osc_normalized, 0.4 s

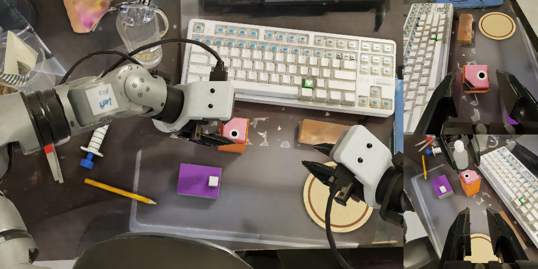R 226 -137 144, 35 69 -63, 89 -45 0, 21. L 266 -21 101, 1 -79 -62, -100 -1 -1, 45. Camera 100 0 729, 23 3 -97, 14 -99 0

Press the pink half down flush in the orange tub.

[0.000, 0.000, 0.000, 0.000, 0.000, 0.000, 0.49, 0.000, 0.000, 0.000, 0.000, 0.000, 0.000, -0.16]
